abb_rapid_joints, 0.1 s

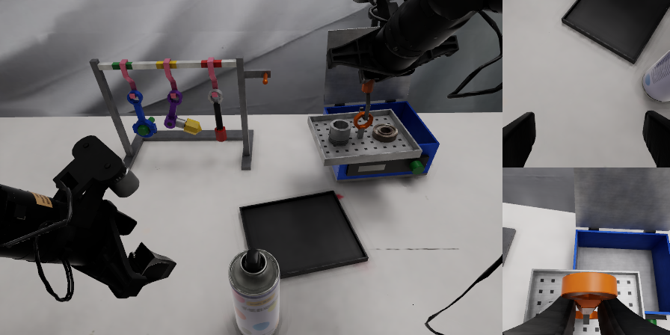R joints 19 101 -91 -15 44 20, 482 -176 236, 65 6 -76, 10 -99 1, 16. L joints -24 74 -36 -30 28 45, 252 142 137, 41 -40 -82, -70 -71 0, 83. Camera 16 -12 480, 73 4 -68, 1 -100 -5
T_ROB_R: MoveAbsJ [18.6,101.3,-90.6,-15.1,43.6,20.0], vmax, fine, tool0;
T_ROB_R: g_MoveTo 15.7;
T_ROB_L: MoveAbsJ [-23.6,74.5,-35.7,-29.7,28.0,44.9], vmax, fine, tool0;
T_ROB_L: g_MoveTo 83.4;

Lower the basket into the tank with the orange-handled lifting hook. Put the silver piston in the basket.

T_ROB_R: MoveAbsJ [14.5,105.0,-95.9,-10.6,42.5,14.8], vmax, fine, tool0;
T_ROB_R: g_MoveTo 0.0;
T_ROB_L: g_MoveTo 84.5;
